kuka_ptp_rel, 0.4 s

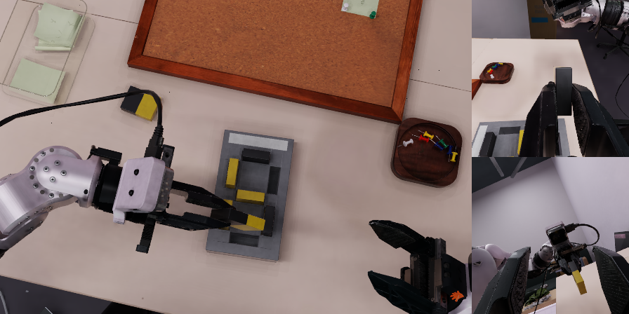R joints -11 -48 -13 2 81 31 82, 227 -159 245, 17 85 50, 92 4 -38, 51. L joints -37 51 -22 -23 -53 28 -48, 235 -1 191, 2 -98 -20, -100 -3 2, 12. Camera 143 -37 844, 23 5 -97, 23 -97 0

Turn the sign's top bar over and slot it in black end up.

R: PTP_REL {A1 -0.40, A2 0.23, A3 0.13, A4 0.22, A5 -0.31, A6 -0.07, A7 0.34}
R: GRIP(52.3)
L: PTP_REL {A1 -14.32, A2 -0.84, A3 -8.18, A4 -1.58, A5 -0.74, A6 18.26, A7 6.01}
L: GRIP(0.0)
